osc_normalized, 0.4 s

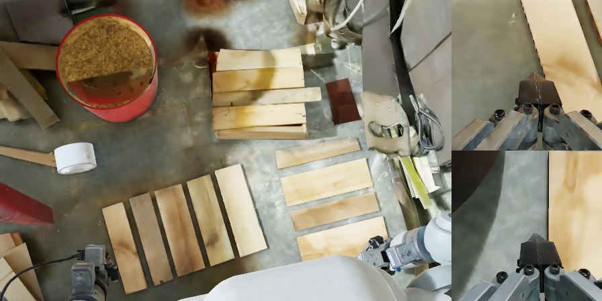R 73 -256 27, -6 50 -86, 99 11 0, 0. L 220 313 27, 50 -9 -86, -18 -98 0, 0. Camera 111 43 1440, 20 -4 -98, -20 -98 0

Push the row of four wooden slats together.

[0.073, 0.006, -0.094, 0.000, 0.000, 0.000, 1.00, 0.007, -0.088, -0.088, 0.000, 0.000, 0.000, 1.00]
